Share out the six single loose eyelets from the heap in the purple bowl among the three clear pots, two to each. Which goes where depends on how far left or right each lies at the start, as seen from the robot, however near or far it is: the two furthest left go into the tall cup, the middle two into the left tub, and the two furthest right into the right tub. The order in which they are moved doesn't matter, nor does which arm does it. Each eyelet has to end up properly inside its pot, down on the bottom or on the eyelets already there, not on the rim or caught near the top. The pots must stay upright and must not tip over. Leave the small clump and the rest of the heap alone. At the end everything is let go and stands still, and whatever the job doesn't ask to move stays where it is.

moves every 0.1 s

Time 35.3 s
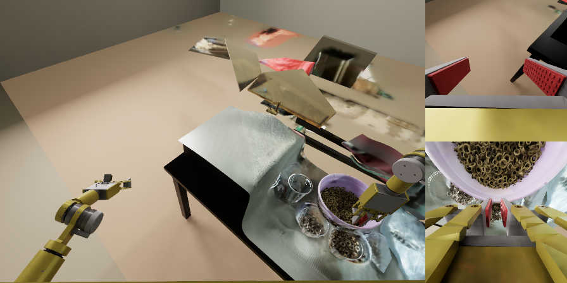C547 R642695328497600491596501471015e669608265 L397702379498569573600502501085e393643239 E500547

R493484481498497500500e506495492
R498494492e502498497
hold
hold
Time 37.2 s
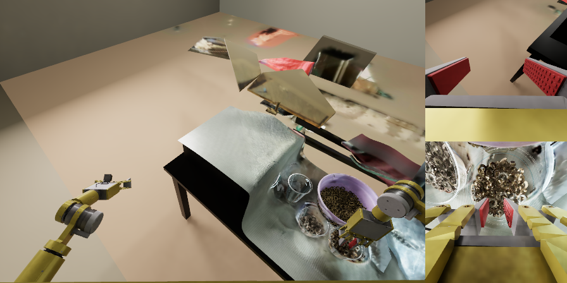C547 R634715315496599490593500463026e665617254 L397702379498569573600502501085e393643239 E500547

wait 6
R503488508e504494508
R509459525499503501500e512479526
R513436536499505501500e517466537
R512444530500504500500e514469530
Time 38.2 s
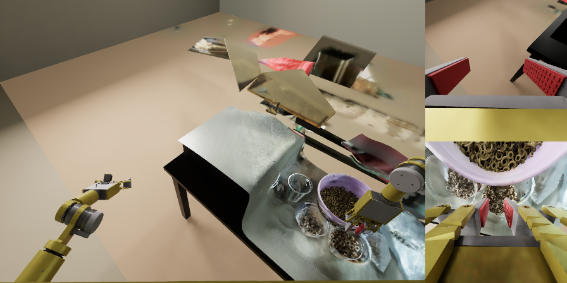C547 R637697325494599489591501459026e669609262 L397702379498569573600502501085e393643239 E500547

R507473515e506485513
R502494504
hold
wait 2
R503503503500502500500e498502502
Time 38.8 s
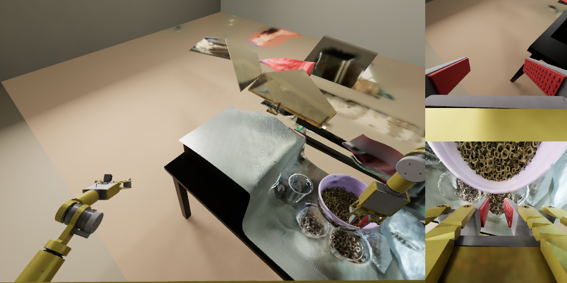C547 R638693327494599490590501457026e670607266 L397702379498569573600502501085e393643239 E500547

R511510513501509498500e493506505
R520518524501517495500e487512511
R526525529501522493500e480515516
R526528528500524492500e477516519
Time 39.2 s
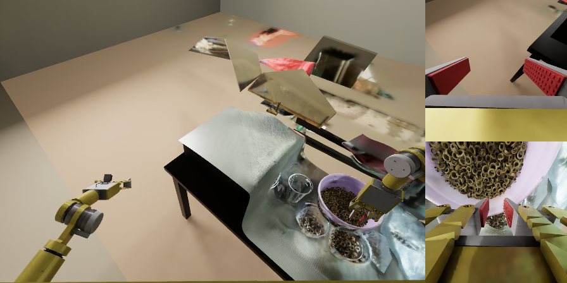C547 R648702336500600491576494435026e664611270 L397702379498569573600502501085e393643239 E500547

R524528522499524492500e475515520
R519525516499521493500e476513518
R513520510499516494500e481509514
R507512506499509496500e488505509
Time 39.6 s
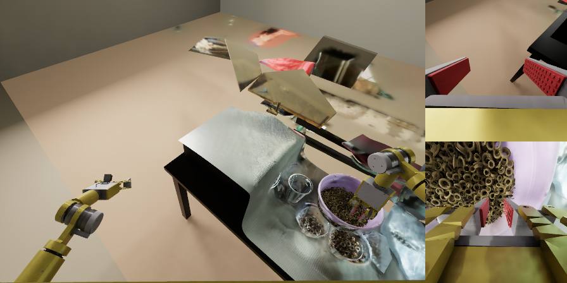C547 R656711342507599489554487417026e656616276 L397702379498569573600502501085e393643239 E500547

R502504502500503499500e495502504
hold
hold
hold
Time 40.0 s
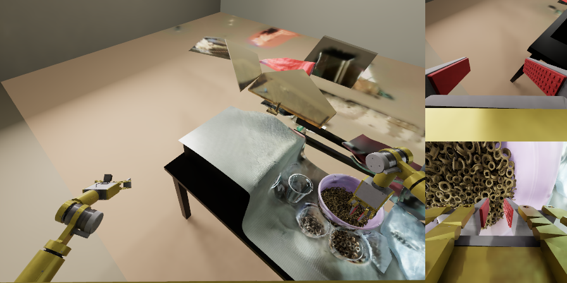C547 R656712342507599489553487416026e654616277 L397702379498569573600502501085e393643239 E500547

hold
R500504500
R500508499
R500509498
R500508498
